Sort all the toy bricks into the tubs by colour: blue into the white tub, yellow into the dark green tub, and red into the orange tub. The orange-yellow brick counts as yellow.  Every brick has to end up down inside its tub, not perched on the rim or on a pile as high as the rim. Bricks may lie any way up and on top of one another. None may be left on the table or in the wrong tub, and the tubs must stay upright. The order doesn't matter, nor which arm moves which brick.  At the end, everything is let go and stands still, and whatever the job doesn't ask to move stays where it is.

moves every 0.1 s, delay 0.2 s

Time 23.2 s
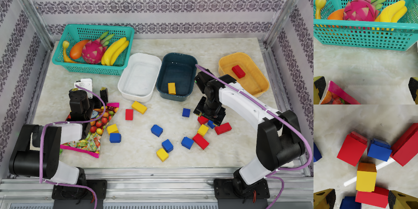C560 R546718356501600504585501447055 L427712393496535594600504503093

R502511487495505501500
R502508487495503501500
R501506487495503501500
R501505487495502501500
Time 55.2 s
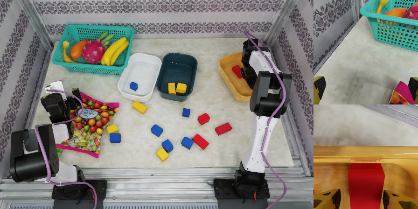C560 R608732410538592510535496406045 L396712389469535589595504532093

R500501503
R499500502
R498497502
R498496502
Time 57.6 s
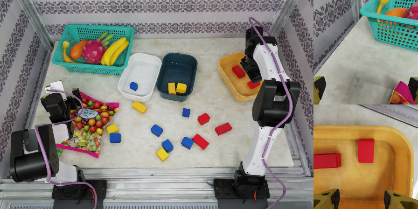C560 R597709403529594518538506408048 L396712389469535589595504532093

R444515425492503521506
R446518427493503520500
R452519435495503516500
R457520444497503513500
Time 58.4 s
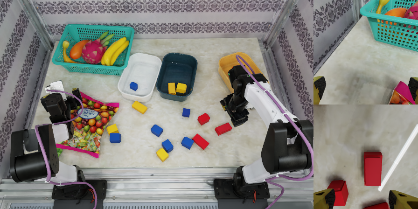C560 R569717358500600504538504408057 L396712389469535589595504532093

R500516497495504500500
R500512499495503500500
R500510499496503500500
R499509498496502500500
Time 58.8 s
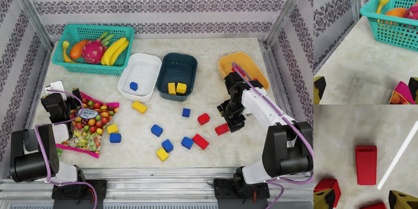C560 R567720355499600503537503407057 L396712389469535589595504532093

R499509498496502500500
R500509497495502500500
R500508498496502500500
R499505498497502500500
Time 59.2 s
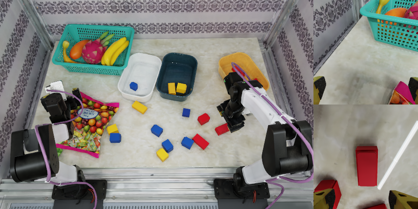C560 R567721355499600502537503407057 L396712389469535589595504532093

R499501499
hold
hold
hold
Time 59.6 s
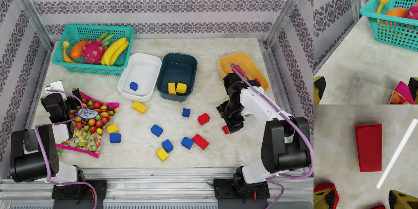C560 R567723355500600500535500406057 L396712389469535589595504532093

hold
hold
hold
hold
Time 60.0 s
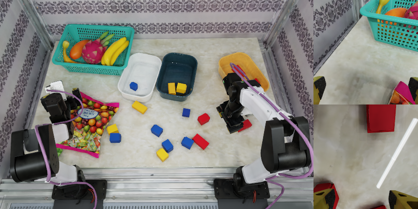C560 R567723355499600500535500406057 L396712389469535589595504532093

hold
R507499501500497500500
R513499502500495500500
R527497507501492500500
R537495511502490500500
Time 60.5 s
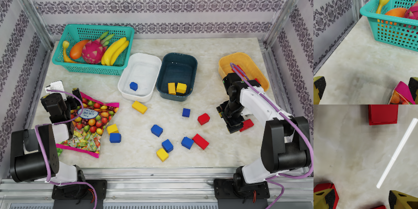C560 R567723355499600500535500406057 L396712389469535589595504532093

R547494513502489499500
R552493514503489499500
R545494512503492499500
R538495510502495499500
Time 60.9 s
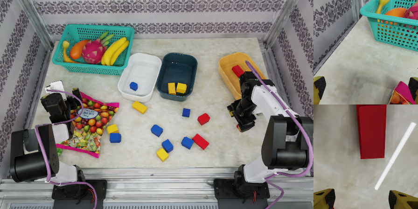C560 R580723356499600499536500407057 L396712389469535589595504532093

R520498506501495499500
R508500503500494500500
R502499502500494500500
R501499502501496500500
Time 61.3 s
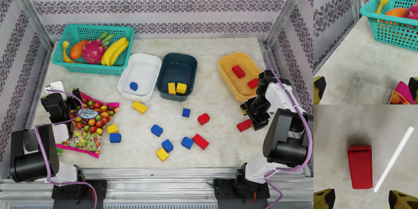C560 R591723357499600499537499407057 L396712389469535589595504532093

R501498503501496500500
R500498503501497499500
R500498503501497499500
R501498503
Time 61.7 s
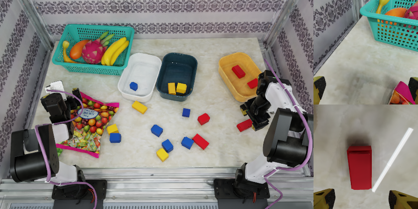C560 R591724357498600498539499408057 L396712389469535589595504532093

R501498502
R501498502
R501498502
R501498502
